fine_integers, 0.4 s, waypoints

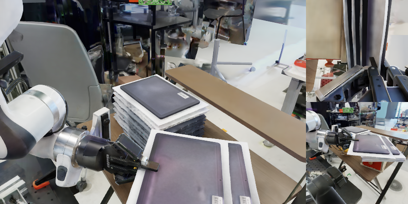R 472 -107 164, 60 -80 -6, 4 -5 100, 13. Camera 240 -432 572, 50 70 -51, 81 -58 0
47214,-10681,16361,15705,5287,4924,1287

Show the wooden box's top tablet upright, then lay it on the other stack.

50171,-4770,30857,10505,3864,7700,19
